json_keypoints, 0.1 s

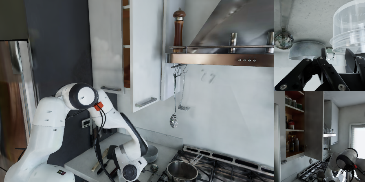R 546 -10 88, 69 45 -57, -52 85 3, 42. Camera -243 -602 822, 79 57 -23, 58 -81 0
{"arm": {"points": [462.9, -63.6, 156.4, 562.3, -36.5, 87.4, 529.6, 16.6, 89.3]}}

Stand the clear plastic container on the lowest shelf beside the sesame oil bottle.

{"arm": {"points": [470.8, -62.5, 146.5, 569.9, -35.8, 77.1, 536.3, 16.8, 77.3]}}
